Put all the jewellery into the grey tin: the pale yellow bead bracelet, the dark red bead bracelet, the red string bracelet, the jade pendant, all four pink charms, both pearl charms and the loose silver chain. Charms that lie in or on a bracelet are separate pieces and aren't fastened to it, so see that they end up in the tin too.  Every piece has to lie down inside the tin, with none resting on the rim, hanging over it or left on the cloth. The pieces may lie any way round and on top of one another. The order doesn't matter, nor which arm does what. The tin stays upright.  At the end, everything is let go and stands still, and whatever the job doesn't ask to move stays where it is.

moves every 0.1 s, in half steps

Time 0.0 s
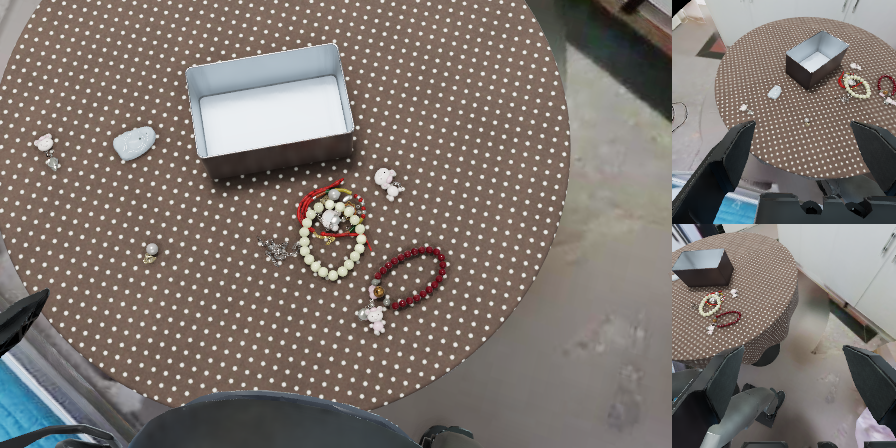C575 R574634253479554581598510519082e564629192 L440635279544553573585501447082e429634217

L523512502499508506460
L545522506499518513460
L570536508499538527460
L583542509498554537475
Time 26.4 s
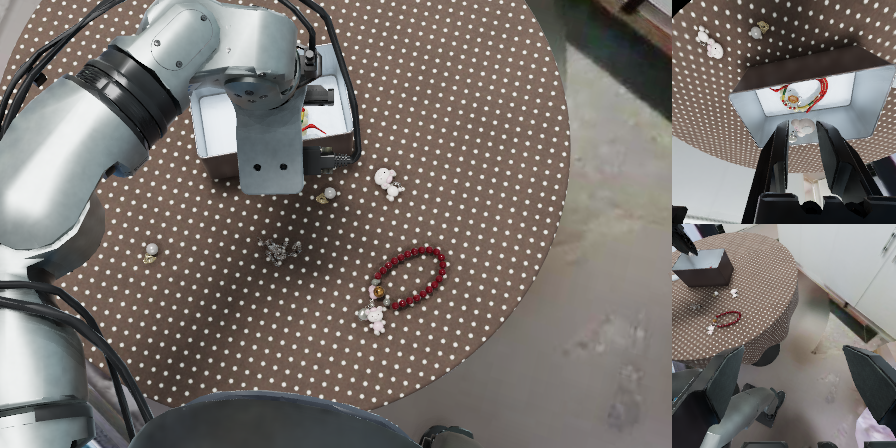C575 R574634253479554581598510519082e564629192 L488660319502599517400502502021e460605280

L483596533509478499490
L490582521508490502490
L494558513506496501490
L492542510
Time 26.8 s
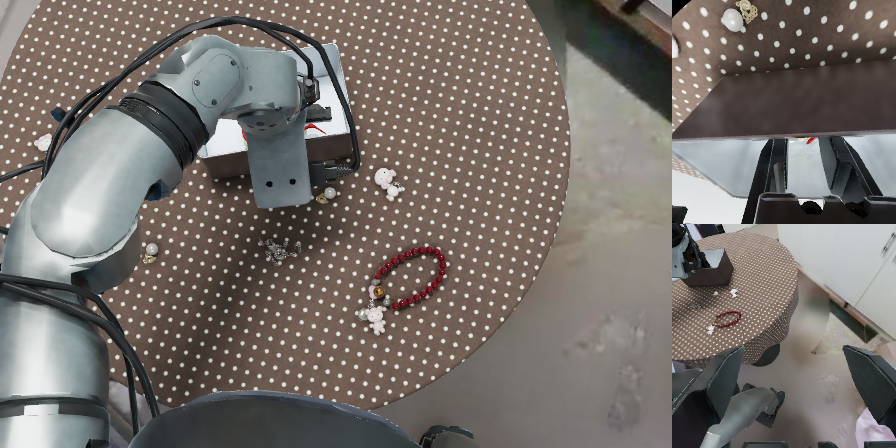C575 R574634253479554581598510519082e564629192 L488674321502598519400503495021e464613279

L494520509
L493508504
L494506499499500503514
L495506496499500503510
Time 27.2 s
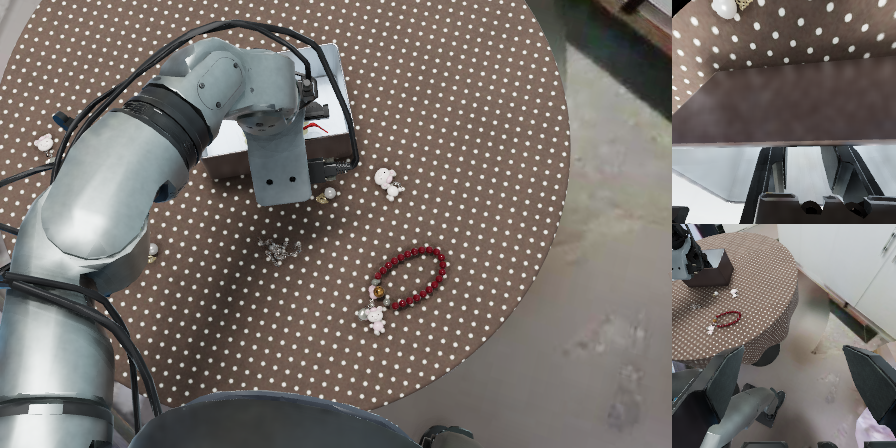C575 R574634253479554581598510519082e564629192 L487675323502598521400503494026e465613279

L495506496499500503507
L499506496
L501504497
L501504497
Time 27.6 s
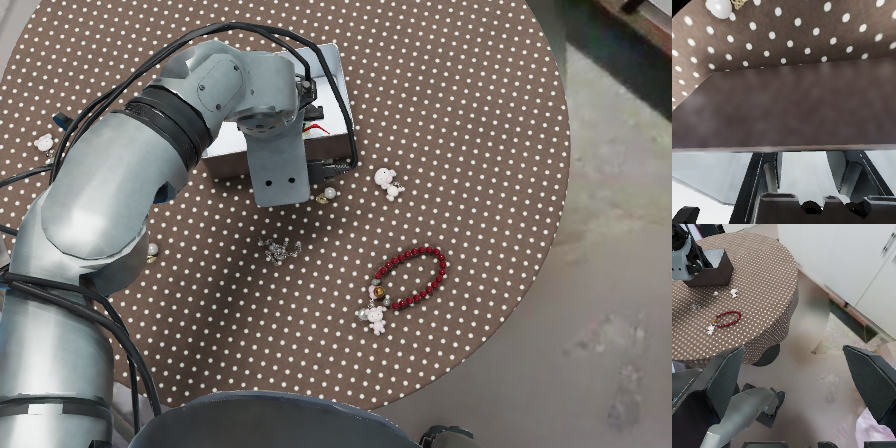C575 R574634253479554581598510519082e564629192 L487676323501598521400503493030e464613279

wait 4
L501474497
L499446498
L518418488496498498500
L538398484496496493500
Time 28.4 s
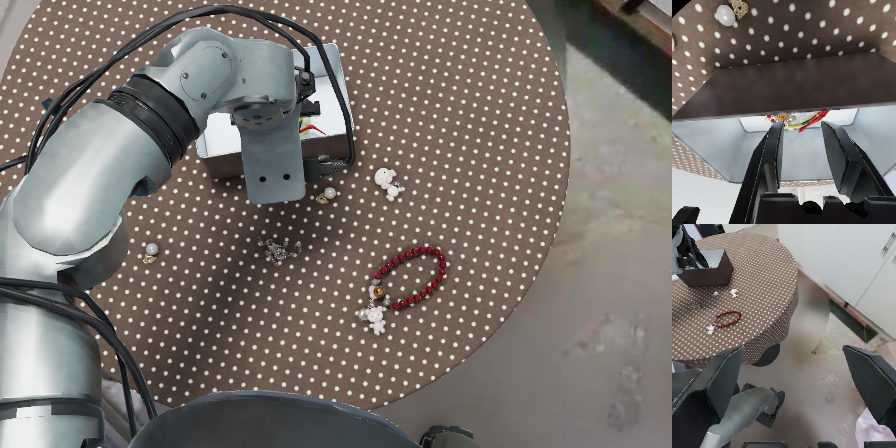C575 R574634253479554581598510519082e564629192 L486668321498598519400499494030e462610279

L559412466492492491500
L569432452489490491500
L585458436487488492494
L596474428486486490494
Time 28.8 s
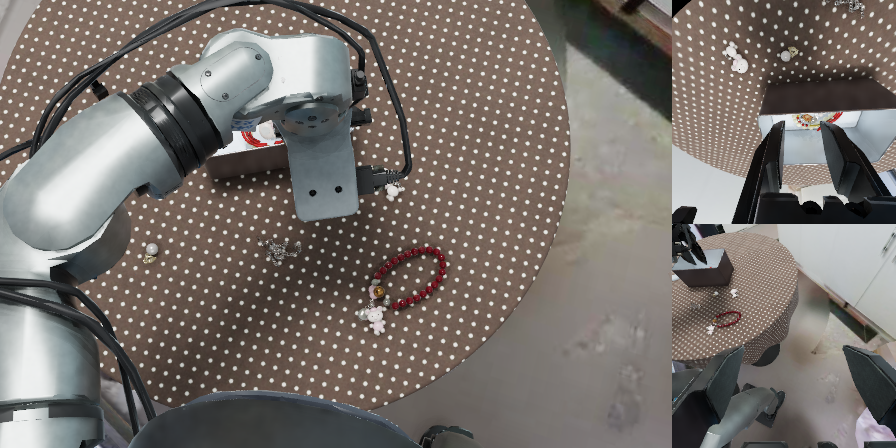C575 R574634253479554581598510519082e564629192 L498660311499599512400501490027e464608280

L605490420484484491500
L608498416483480492500
L606510414483480492500
L601518418483480492500
